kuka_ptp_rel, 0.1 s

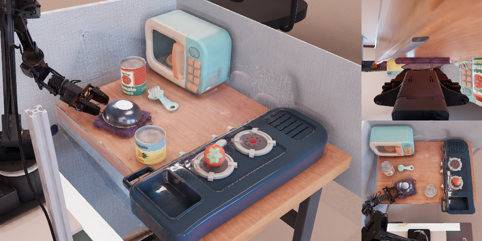R joints 56 34 24 -59 83 -27, 247 126 32, 47 -80 -37, 86 51 1, 37. Camera -195 -722 648, 52 63 -58, 77 -63 0

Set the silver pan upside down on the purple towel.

GRIP(34.6)
